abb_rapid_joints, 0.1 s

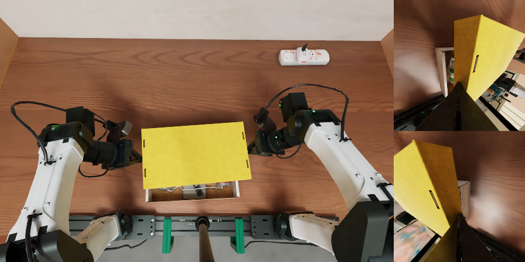R joints 4 86 55 -61 -34 -1, 231 -143 121, -6 55 -84, 4 -83 -55, 0. L joints 12 76 51 -72 37 11, 198 194 143, 4 -60 -80, 8 -80 60, 0. Camera 65 30 790, 32 -1 -95, 0 -100 1
T_ROB_R: MoveAbsJ [3.9,85.9,55.1,-61.1,-33.6,-0.6], vmax, fine, tool0;
T_ROB_R: g_MoveTo 0.0;
T_ROB_L: MoveAbsJ [12.5,76.1,50.9,-71.8,37.3,10.7], vmax, fine, tool0;
T_ROB_L: g_MoveTo 0.0;

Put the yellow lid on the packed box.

T_ROB_R: MoveAbsJ [6.5,80.6,50.7,-60.4,-39.5,0.4], vmax, fine, tool0;
T_ROB_L: MoveAbsJ [14.6,73.9,48.2,-73.7,38.9,14.4], vmax, fine, tool0;
